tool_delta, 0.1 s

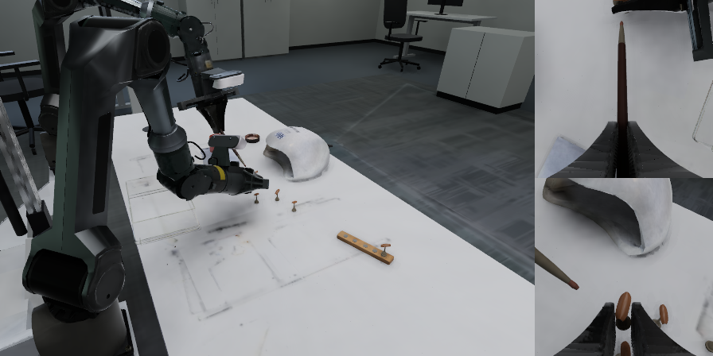R -31 402 683, 55 44 71, 83 -20 -52, 10. L -119 307 777, 22 95 -21, -71 1 -70, 6. Camera 458, 0 50 87, 100 0 0

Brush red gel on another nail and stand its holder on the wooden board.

R497507500497499503494 L460493488500500496494
